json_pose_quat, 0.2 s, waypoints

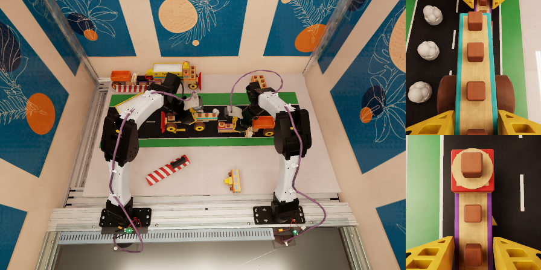R 400 -159 49, -1 49 -87, 100 0 -2, 31. L 405 31 121, 4 -65 -76, -100 -5 -1, 31. Camera -166 -1 943, 50 -1 -87, -1 -100 0
{"right": {"position": [0.400, -0.159, 0.049], "rotation": [0.185, -0.686, -0.682, -0.175], "gripper": 0.031}, "left": {"position": [0.405, 0.031, 0.121], "rotation": [0.237, 0.679, -0.647, 0.253], "gripper": 0.031}}

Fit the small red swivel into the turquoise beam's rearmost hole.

{"right": {"position": [0.400, -0.157, 0.054], "rotation": [0.189, -0.682, -0.683, -0.180], "gripper": 0.000}, "left": {"position": [0.399, 0.023, 0.122], "rotation": [0.261, 0.661, -0.654, 0.259], "gripper": 0.000}}
